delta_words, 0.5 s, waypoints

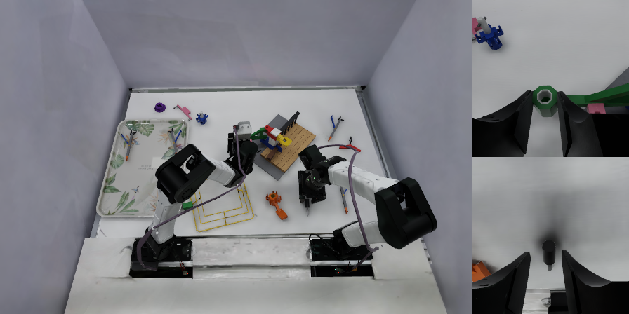R 267 931 357, -2 99 15, 100 3 -5, 37. L -1 874 592, -16 17 97, 99 7 15, 28. Camera 959, 0 87 50, 100 0 0

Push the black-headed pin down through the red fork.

R right 5 down 7 near 2 tipright 1 close 1 L right 0 tipaway 0 close 28
